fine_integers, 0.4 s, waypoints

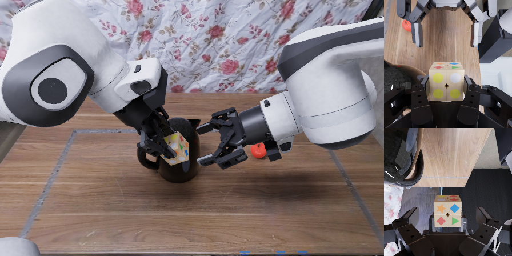R 340 11 291, 0 86 -51, -100 1 0, 85. L 341 81 298, 0 -50 -87, -100 1 -1, 46. Camera 11 42 688, 70 -2 -72, -1 -100 2
34027,1106,29053,-15826,15912,9076,8494,34054,8099,29826,19178,-19364,5218,4626

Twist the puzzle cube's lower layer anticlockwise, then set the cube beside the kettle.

34070,1868,28604,-15781,15835,9089,6900,34061,8180,29921,19229,-19364,5216,639
